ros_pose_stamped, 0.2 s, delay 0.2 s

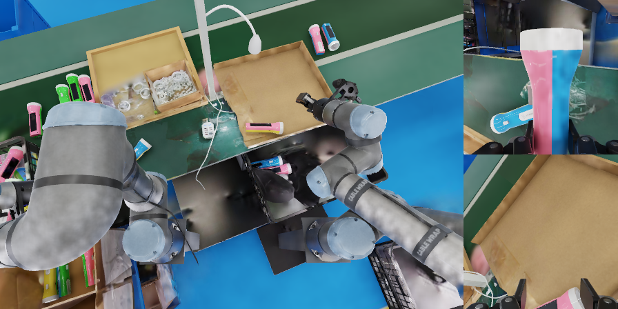R 456 -221 225, 64 23 -73, -33 -78 -53, 57. L 178 591 161, 32 -46 -83, -28 79 -55, 34. Camera -7 39 954, 35 1 -94, -1 -100 -1
right_pose: {position: {x: 0.4559, y: -0.2215, z: 0.2251}, orientation: {x: -0.896, y: 0.256, z: -0.295, w: 0.213}}
right_gripper: {position: 0.0566}
left_pose: {position: {x: 0.1783, y: 0.5910, z: 0.1608}, orientation: {x: -0.182, y: 0.938, z: -0.270, w: 0.119}}
left_gripper: {position: 0.0338}

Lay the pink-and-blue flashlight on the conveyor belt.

right_pose: {position: {x: 0.4559, y: -0.2215, z: 0.2252}, orientation: {x: -0.895, y: 0.256, z: -0.295, w: 0.214}}
right_gripper: {position: 0.0568}
left_pose: {position: {x: 0.2944, y: 0.4612, z: 0.1525}, orientation: {x: -0.229, y: 0.853, z: -0.462, w: 0.085}}
left_gripper: {position: 0.0000}
